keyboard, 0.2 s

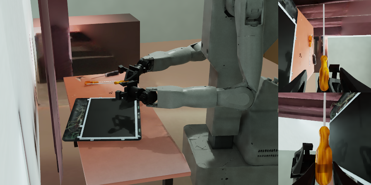R -72 717 1821, -51 19 -84, -4 97 24, 24. L -92 711 1717, -66 8 75, -2 -100 9, 48. Base. Camera 877, 0 39 92, 100 0 0

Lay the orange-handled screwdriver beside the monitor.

R> d1 r1 s10 k2 x24 L> z2
